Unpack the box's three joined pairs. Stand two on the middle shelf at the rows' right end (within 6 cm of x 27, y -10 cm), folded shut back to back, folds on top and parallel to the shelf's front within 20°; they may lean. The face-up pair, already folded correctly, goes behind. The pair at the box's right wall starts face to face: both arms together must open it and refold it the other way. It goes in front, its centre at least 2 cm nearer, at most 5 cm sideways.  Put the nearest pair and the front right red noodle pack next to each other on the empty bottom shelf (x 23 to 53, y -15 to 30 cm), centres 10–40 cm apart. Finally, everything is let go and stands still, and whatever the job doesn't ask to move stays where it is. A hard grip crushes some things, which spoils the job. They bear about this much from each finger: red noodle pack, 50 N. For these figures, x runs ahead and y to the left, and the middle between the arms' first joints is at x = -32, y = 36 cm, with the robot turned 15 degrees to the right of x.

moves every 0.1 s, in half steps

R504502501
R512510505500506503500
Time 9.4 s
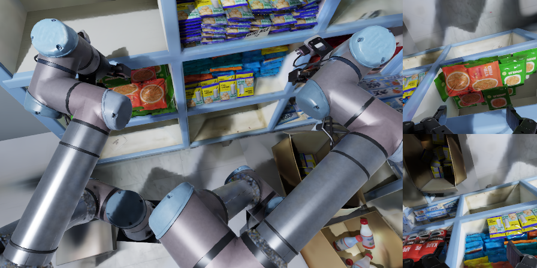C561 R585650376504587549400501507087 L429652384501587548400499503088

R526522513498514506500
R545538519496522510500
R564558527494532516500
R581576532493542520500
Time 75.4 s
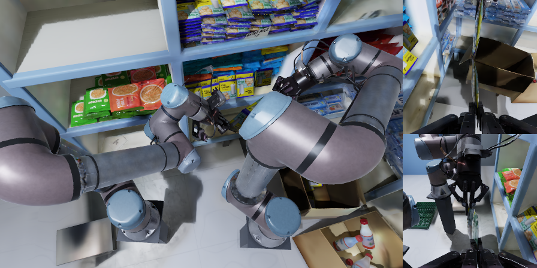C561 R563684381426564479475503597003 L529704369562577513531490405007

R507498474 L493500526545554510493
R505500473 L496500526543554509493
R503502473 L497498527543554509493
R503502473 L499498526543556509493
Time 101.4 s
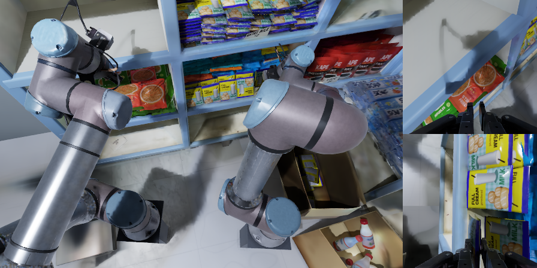C561 R582725436490592537480462590017 L429652384501588547585524453012

hold
hold
hold
hold
R499496507501500499514
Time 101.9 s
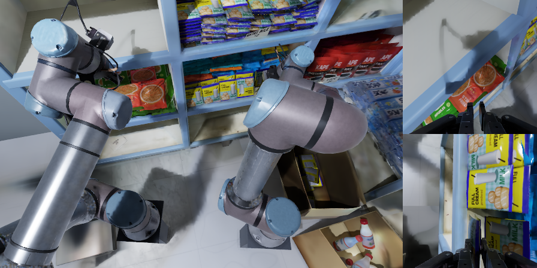C561 R582725437490592537480462590017 L429652384501588547585524453012

R497494516500500497513
R496492523501502499513
R495490527503502497513
R493486529506502500510
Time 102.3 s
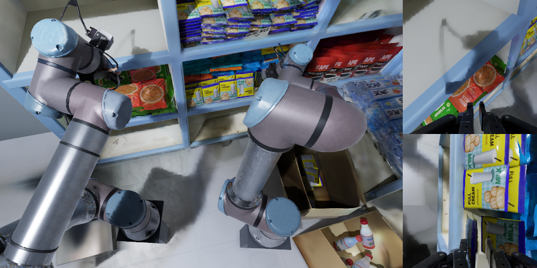C561 R581724438491592537480462590031 L429652384501588547585524453012

R493484529510500501500
R495482530513500501500
R493482532516500503500
R493484532516500503500
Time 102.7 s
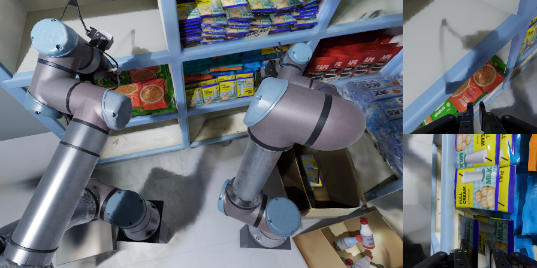C561 R580722443491590542481457588030 L429652384501588547585524453012

R492488533517500505500
R493494532517500505500
R493496532517500505500
R494498524514500502500
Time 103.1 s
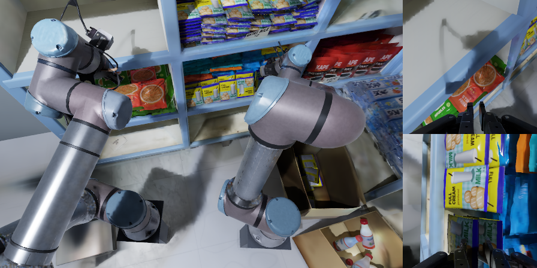C561 R579721447489587548481451585030 L429652384501588547585524453012

R496498523514500502500
R497496521514500502500
R497498516511500502500
R500492506509500502500
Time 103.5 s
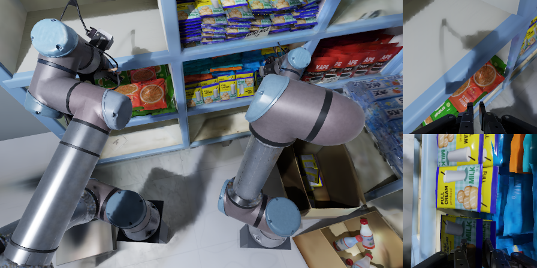C561 R579720449489584553482446582030 L429652384501588547585524453012

R503486497
R505480488
R506474484
R506470481
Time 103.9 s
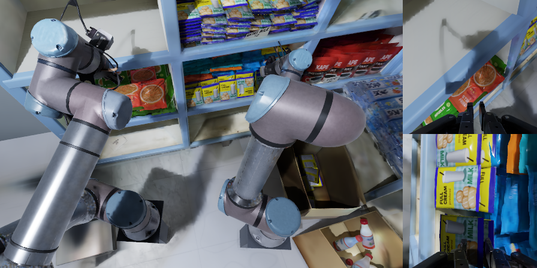C561 R579719449488583555482444581030 L429652384501588547585524453012

R504470480
R503476484
R504482490
R502488494
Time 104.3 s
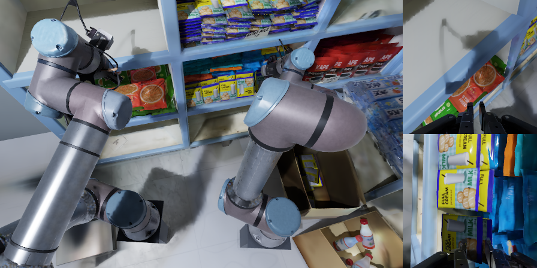C561 R579716447488583555482444581030 L429652384501588547585524453012

R503492497
R503494497
R503496497
R501496499
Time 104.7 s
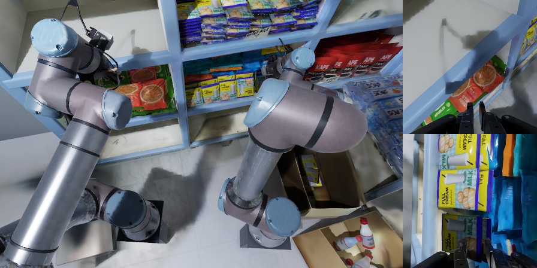C561 R579715447488583555482444581030 L429652384501588547585524453012

hold
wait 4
R508512485494498495500
R528536444480492480500
R554564390464480463500
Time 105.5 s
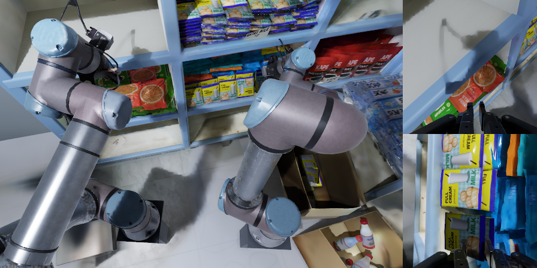C561 R581717444490585552480447582030 L429652384501588547585524453012

R574582338447470448500
R581586310440462444500
R570572327443464452500
R549548372458472466500
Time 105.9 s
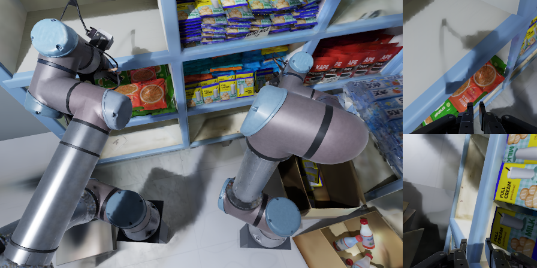C561 R589726425504595532460472587030 L429652384501588547585524453012

R531528420473482479500
R517514456485490490500
R509506478493496496500
R504502490
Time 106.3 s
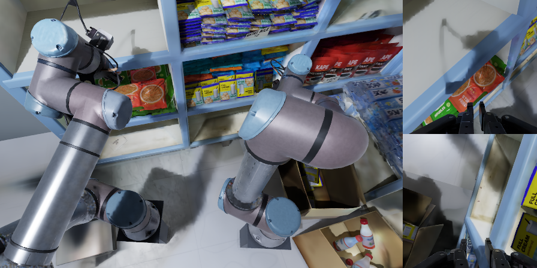C561 R592729417508597524453482587030 L429652384501588547585524453012

R501500496
hold
hold
hold
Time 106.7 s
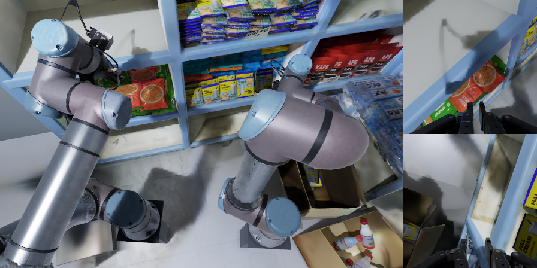C561 R592729417508597523453483587030 L429652384501588547585524453012

hold
R507506498499498499500
R523520486493494496500
R548544467484488494500
R574574440473480492500
R598600413460472491500
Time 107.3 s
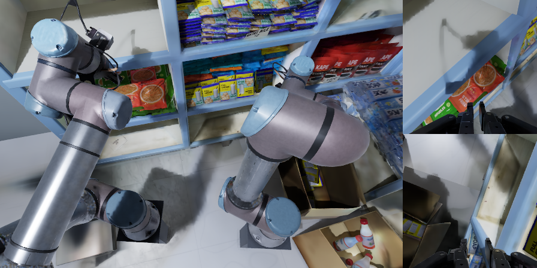C561 R597733413510598518449489585030 L429652384501588547585524453012

R616622384450464493500
R629636358442456496500
R632644333435448501500
R628644314431444508500
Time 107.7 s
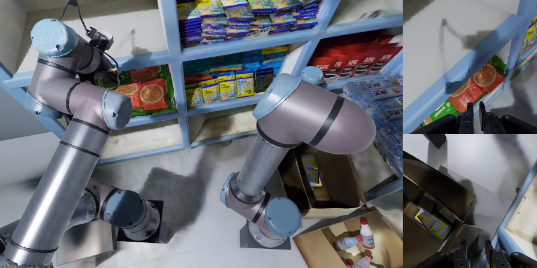C561 R612748398511599497435509575030 L429652384501588547585524453012

R594610351447456509500
R584604345447456517500
R573596340448454523500
R568594330447452530500
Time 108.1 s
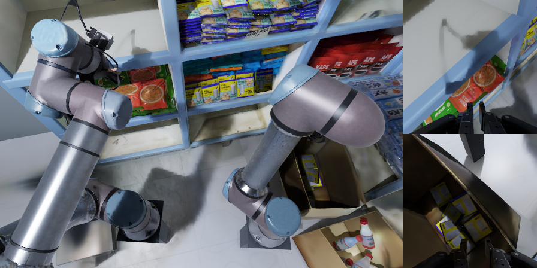C561 R624762379508597476421521558030 L429652384501588547585524453012

R559588328448452534500
R547578338453456535500
R534562362461462532500
R522546397472472526500
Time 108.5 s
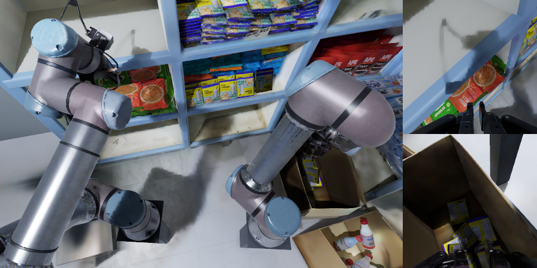C561 R630771360501591458409519538030 L429652384501588547585524453012

R512530433481482518500
R505518461491490510500
R502510480495494506500
R499506489
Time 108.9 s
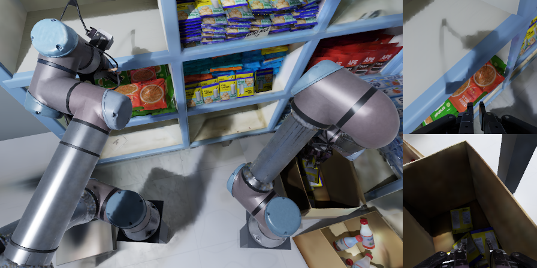C561 R632773354499588453406516531030 L429652384501588547585524453012

R500504494
R498504496
R500504497
hold
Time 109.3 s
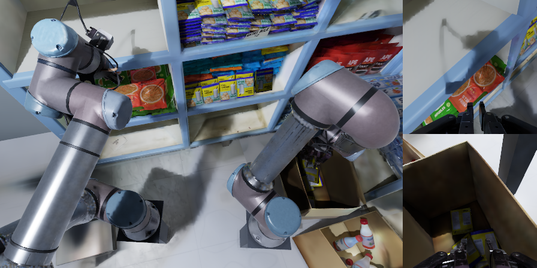C561 R631774353499588453406515531030 L429652384501588547585524453012

hold
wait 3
R507510495499498501500
R526544480495492509500
R547592456491484519500
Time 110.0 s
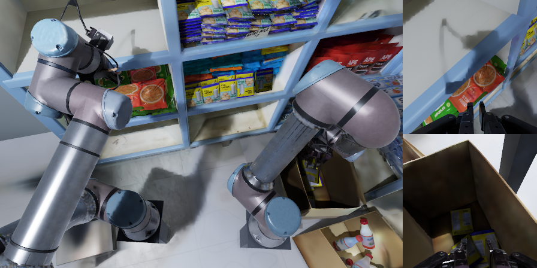C561 R632775353499588452406515530030 L429652384501588547585524453012

R566646425486476531500
R576692393484468542500
R569722368483464549500
R549680391487472539500
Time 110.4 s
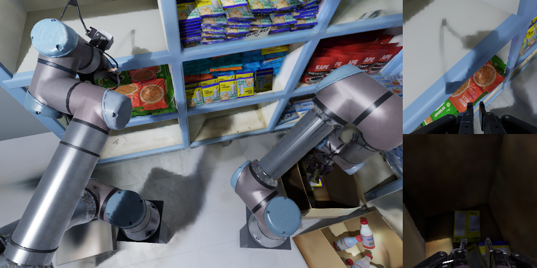C561 R640793343492584447402503519030 L429652384501588547585524453012

R531678383488472540500
R515660390491476537500
R506632406493480532500
R500594433496486523500
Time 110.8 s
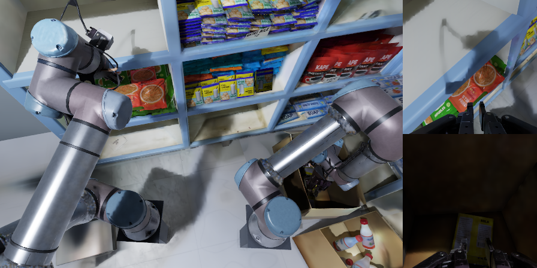C561 R644816328484579441401486508030 L429652384501588547585524453012

R499558459498492514500
R500530479499496507500
R501514490
R501506496
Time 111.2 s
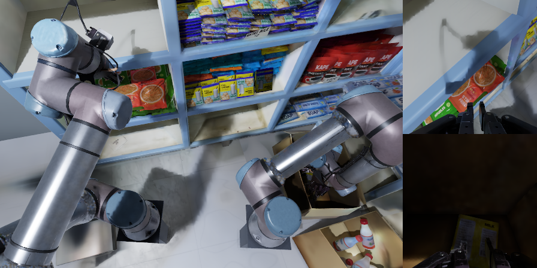C561 R643821324482578440402482505030 L429652384501588547585524453012

hold
hold
hold
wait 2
R500504500501498501540
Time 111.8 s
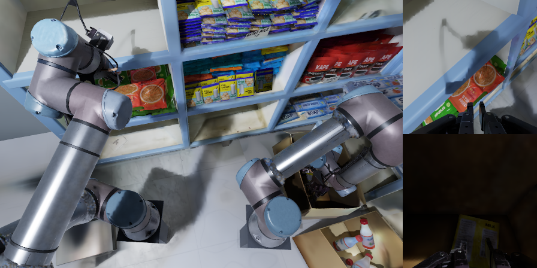C561 R644821324482578440402482505030 L429652384501588547585524453012

R501510501503498503540
R501516501504498501540
R500520500506498502540
R501520499506498502540
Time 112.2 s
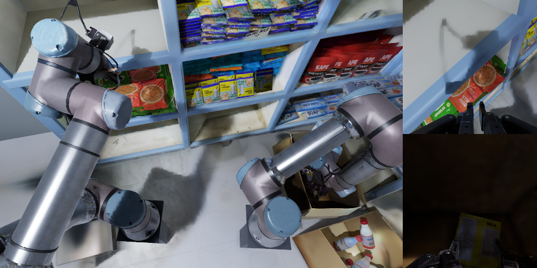C561 R644823324482579441402481504061 L429652384501588547585524453012

R501522499506498502533
R501522499504498501519
R500524500504498501518
R500526500503498500511
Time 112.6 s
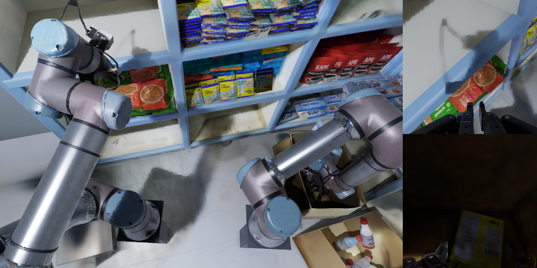C561 R644825324482580442402480503085 L429652384501588547585524453012

R500526500
R500524500
R500522500
R500522500
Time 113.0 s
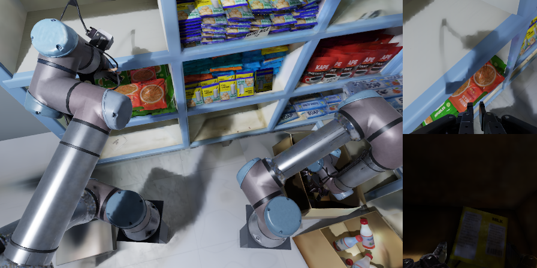C561 R644828324483580443402480502087 L429652384501588547585524453012

R500520500
R500516500
R497512503500502500500
R493508505500504497500
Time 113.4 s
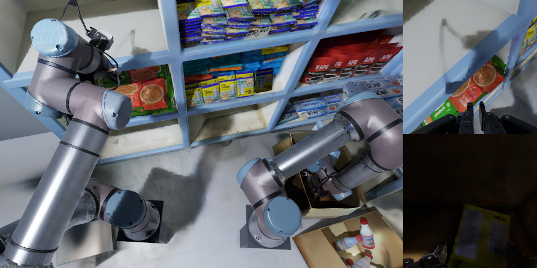C561 R644830324483580443402480502087 L429652384501588547585524453012

R492506506498506496500
R491504508500506494500
R491504508498506493500
R491504508498504493500
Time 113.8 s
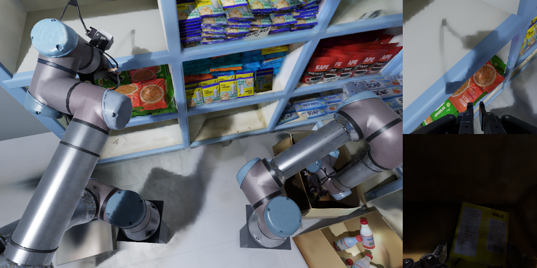C561 R644831325483580443402483505087 L429652384501588547585524453012

R491504508500504494500
R491502508498504496500
R492502506498504496500
R492502506
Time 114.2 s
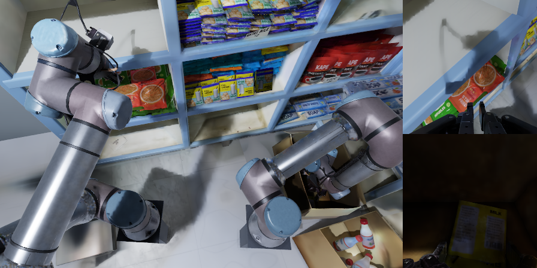C561 R643831326484580443401485506087 L429652384501588547585524453012

R490502505498504496500
R492502506
R492504503498504493500
R493506502498506490500
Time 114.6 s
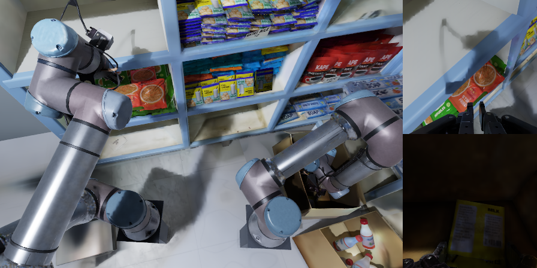C561 R642831326485580443401487508087 L429652384501588547585524453012

R494506500498506490500
R496506499498508487500
R496506499498510487500
R496506499498508487500
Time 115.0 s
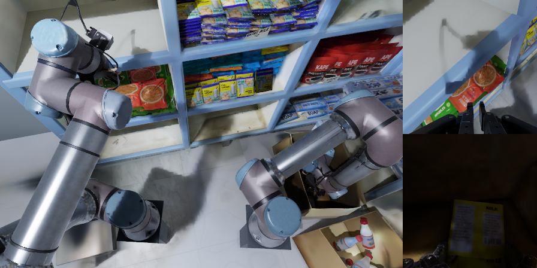C561 R642832326487581442401492511087 L429652384501588547585524453012

R496504499499506492500
R496504499500504494500
hold
hold
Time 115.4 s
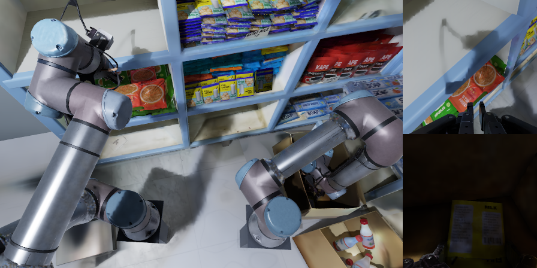C561 R642833326488581443401495514087 L429652384501588547585524453012

hold
hold
hold
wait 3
R501500501500500500482
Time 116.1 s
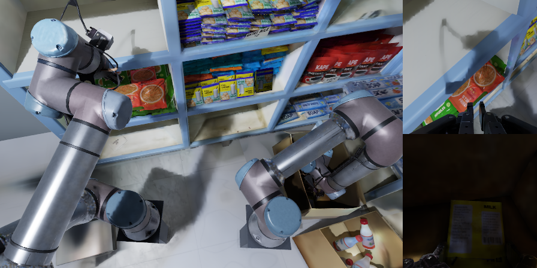C561 R641833326488581442401495514087 L429652384501588547585524453012

R501500501500500500482
R501500501500500500482
hold
R500490494500500500486
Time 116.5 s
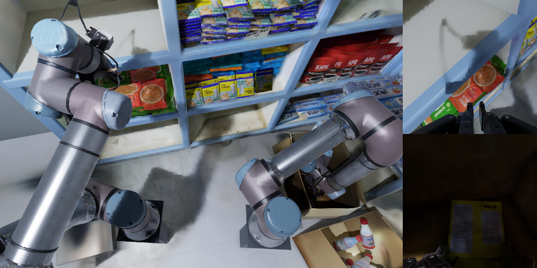C561 R641833326488581442401495514083 L429652384501588547585524453012

R498482490500500500486
R499472489500500500487
R499464489
R504458493
